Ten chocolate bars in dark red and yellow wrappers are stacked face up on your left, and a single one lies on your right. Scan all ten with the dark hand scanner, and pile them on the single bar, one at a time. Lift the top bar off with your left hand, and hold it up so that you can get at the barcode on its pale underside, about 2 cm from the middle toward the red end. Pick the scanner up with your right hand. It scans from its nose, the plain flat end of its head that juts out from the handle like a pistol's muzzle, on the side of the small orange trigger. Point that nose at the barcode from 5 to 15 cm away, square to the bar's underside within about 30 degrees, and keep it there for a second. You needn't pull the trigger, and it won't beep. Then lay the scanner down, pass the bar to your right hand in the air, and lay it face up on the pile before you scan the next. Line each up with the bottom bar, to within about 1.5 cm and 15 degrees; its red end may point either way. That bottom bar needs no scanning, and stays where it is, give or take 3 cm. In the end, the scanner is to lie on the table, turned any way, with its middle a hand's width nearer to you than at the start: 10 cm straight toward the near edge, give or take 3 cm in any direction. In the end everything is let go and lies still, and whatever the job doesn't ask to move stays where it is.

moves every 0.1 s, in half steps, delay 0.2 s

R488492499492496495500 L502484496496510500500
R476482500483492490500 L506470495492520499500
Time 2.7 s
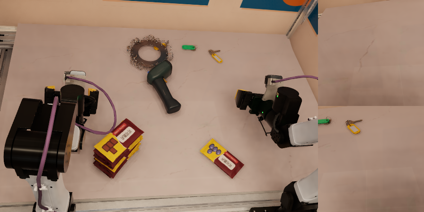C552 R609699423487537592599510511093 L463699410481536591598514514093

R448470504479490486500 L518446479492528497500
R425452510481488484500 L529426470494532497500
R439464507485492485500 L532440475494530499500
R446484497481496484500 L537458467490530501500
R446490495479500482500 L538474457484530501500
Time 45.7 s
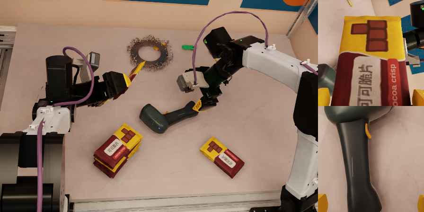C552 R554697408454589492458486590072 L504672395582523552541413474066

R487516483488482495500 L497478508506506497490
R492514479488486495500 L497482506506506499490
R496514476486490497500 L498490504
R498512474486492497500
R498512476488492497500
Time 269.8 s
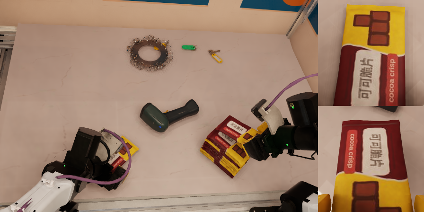C552 R589680365453576544569501572066 L496717361538575554582500442093

R482534502516496521490 L508502505504512496500
R482522504520500526490 L510502505504512496500
R484528501512498521490 L508504505504510496500
R488526497505498514490 L508508505504510496500
R486506499501496510490 L508504505504508496500
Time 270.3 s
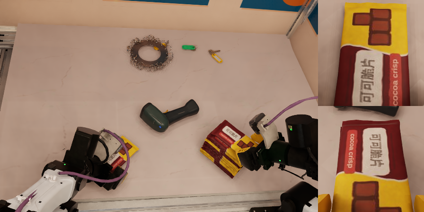C552 R589691366446565553570500572066 L496719361540575553580500440093

R488504497499496508490 L508498505504506496500
R490504495497496508490 L510492505504506496500
R491506493496496506490 L508496501502506496500
R493508491496496506490 L508498501502506498500
R493508491496496506490 L508498501502506498500
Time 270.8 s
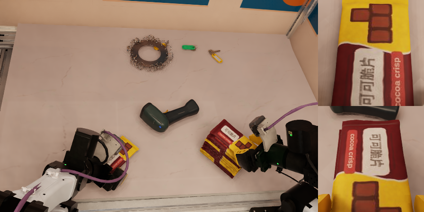C552 R588692367444561556570499571066 L496720362540575552580500440093

R493508491496496504490 L506498501502506498500
R497502494 L504498498502504498495
R498500496 L502498498500504498495
hold
hold
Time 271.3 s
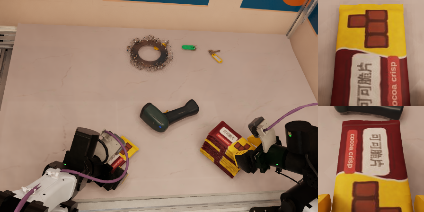C552 R587693366442561554569502573066 L497720362542574553578500438090

hold
hold
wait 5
L500500500500500502491
L500500500500500502491
L500500500500500502495
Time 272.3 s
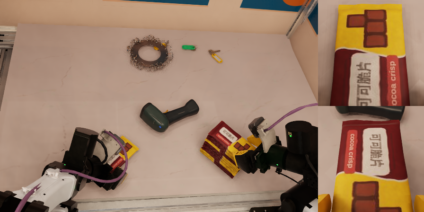C552 R587693366441560554568502573066 L497720362543573552578499437087

hold
hold
hold
R500502500500500500528 L500500502500498500460
R500502500500500500528 L500498504500498500460
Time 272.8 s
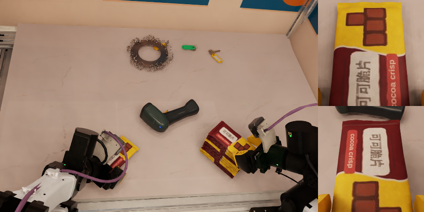C552 R587693366441560554568502573066 L497720362543574552578499437080

R500502500500500500524 L500498504500498500460
L500496504502498500460
L500496504502498500460
L500498504
R500490500
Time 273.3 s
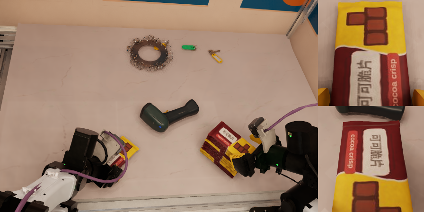C552 R587693366441560553568503573092 L497720362543574552578499437066

R500480500
R498458502 L501480506
R496436506 L501466508
R482428521500492496500 L503448516495498490490
R471440532501482492500 L504432522490498479490
R461466539499468486500 L508428525483498468490
R454472546503458484500 L512430521476500458490
R443468551511450487478 L519436516472504451490
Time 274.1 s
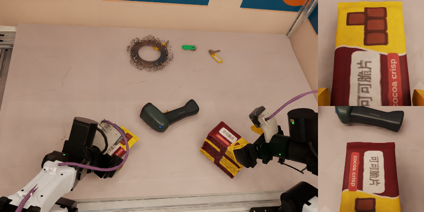C552 R585685369441564550566502575092 L497711367543573554580498440066

R437464555517444489478 L523438516470504447490
R435466557519442492489 L527434516471504445490
R437472557519442492500 L528426521473504443490
R439476557517442491500 L528422524475504444490
R439480557517442491500 L526424524473504441490
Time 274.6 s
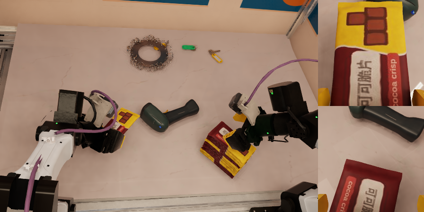C552 R577687377440574531544499590071 L497699375557568547579471446066

R441488555515444491500 L524426524473502441490
R446498550511444489500 L522424526473502441490
R448506542507444487500 L522422528473502441490
R449512536503442484500 L520422530473502441490
R453518530502444482500 L517422532473500441490
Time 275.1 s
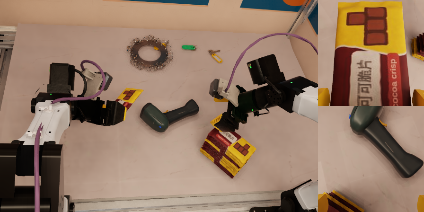C552 R567686390438577517515490598071 L500685385573555541568443454066

R452524524498442482500 L517422534473500439490
R454532518496442482500 L515428533477502446490
R457536514494444481500 L511434535482502450490
R472532498491456485500 L506448523491504463490
R479532492491460485500 L503462508496504474490
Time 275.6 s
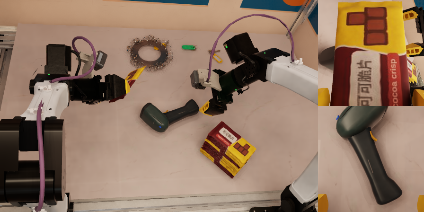C552 R558689402444583503484485598071 L503675393584539537551420468066

R483530488491464485500 L502470500502506482490
R480532494491466485500 L500476500503506486490
R487534491491470485500 L500480498505506488490
R493536485489476485500 L498480498505506490490
R499534484489480487500 L500484498505506492490
